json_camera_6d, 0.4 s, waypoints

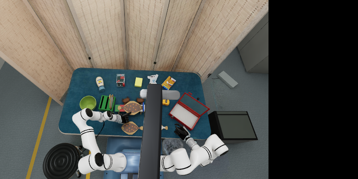R 336 294 1157, -59 -79 -17, 6 -25 97, 19, tips -30 84 133, -35 118 132, -30 80 72, -46 84 67, -64 89 60. L -32 212 1268, 70 -63 33, -2 45 89, 23, tips 34 81 133, 39 120 132, 32 81 71, 49 85 65, 65 90 57. Camera 1297, 2 -45 -89
{"right": {"position": [0.336, 0.294, 1.157], "rotation": [0.804, -0.564, -0.190, 0.057, -0.246, 0.968], "gripper": 0.019, "thumb": [-0.030, 0.084, 0.133], "index": [-0.035, 0.118, 0.132], "middle": [-0.030, 0.080, 0.072], "ring": [-0.046, 0.084, 0.067], "little": [-0.064, 0.089, 0.060]}, "left": {"position": [-0.032, 0.212, 1.268], "rotation": [0.711, 0.633, -0.307, -0.018, 0.452, 0.892], "gripper": 0.023, "thumb": [0.034, 0.081, 0.133], "index": [0.039, 0.120, 0.132], "middle": [0.032, 0.081, 0.071], "ring": [0.049, 0.085, 0.065], "little": [0.065, 0.090, 0.057]}}

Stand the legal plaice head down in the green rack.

{"right": {"position": [0.336, 0.294, 1.158], "rotation": [0.804, -0.563, -0.190, 0.057, -0.245, 0.968], "gripper": 0.026, "thumb": [-0.030, 0.084, 0.133], "index": [-0.035, 0.118, 0.132], "middle": [-0.030, 0.080, 0.072], "ring": [-0.046, 0.084, 0.067], "little": [-0.064, 0.089, 0.060]}, "left": {"position": [-0.029, 0.210, 1.270], "rotation": [0.710, 0.634, -0.307, -0.017, 0.452, 0.892], "gripper": 0.000, "thumb": [0.032, 0.089, 0.129], "index": [0.037, 0.111, 0.127], "middle": [0.032, 0.081, 0.071], "ring": [0.049, 0.085, 0.065], "little": [0.065, 0.090, 0.057]}}
